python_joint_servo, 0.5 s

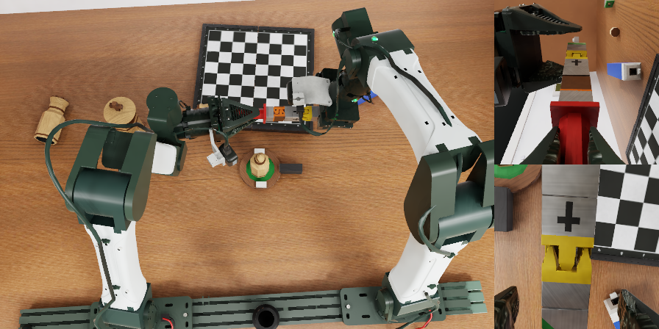R joints 11 111 92 -64 -15 -79, 379 -133 131, 7 27 -96, 100 -1 7, 63. L joints -12 124 51 69 71 99, 382 6 130, 12 -99 -2, 7 3 -100, 20. Camera 8 26 895, 33 0 -94, -5 -100 -1
right.servo_j([0.186, 1.942, 1.607, -1.123, -0.258, -1.370])
right.gripper.move(0.063)
left.servo_j([-0.214, 2.170, 0.886, 1.199, 1.247, 1.723])
left.gripper.move(0.020)

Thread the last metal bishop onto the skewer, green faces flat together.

right.servo_j([0.148, 1.890, 1.752, -1.303, -0.241, -1.398])
left.gripper.move(0.000)
